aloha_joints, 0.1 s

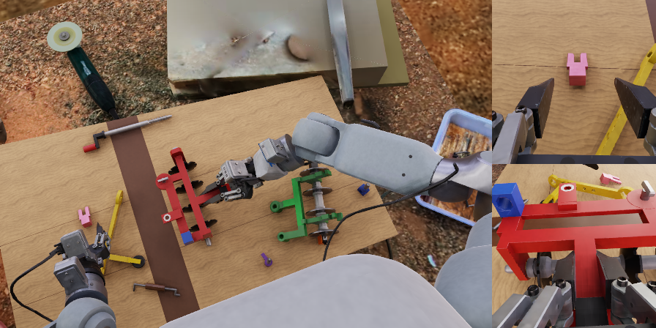R joints -35 49 -34 80 25 7 -46, 373 9 204, 0 87 -50, 100 0 0, 18. L joints 32 -26 64 -108 -76 -18 -48, 405 282 178, 75 4 -66, 4 -100 0, 55. Camera 101 9 1213, 30 -11 -95, -35 -94 0
[0.554, -0.453, 1.118, -1.879, -1.335, -0.315, -0.839, 0.54, -0.610, 0.857, -0.595, 1.389, 0.436, 0.119, -0.807, 0.18]

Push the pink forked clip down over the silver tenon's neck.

[0.555, -0.451, 1.119, -1.875, -1.337, -0.314, -0.838, 0.55, -0.610, 0.857, -0.595, 1.389, 0.436, 0.119, -0.807, 0.00]
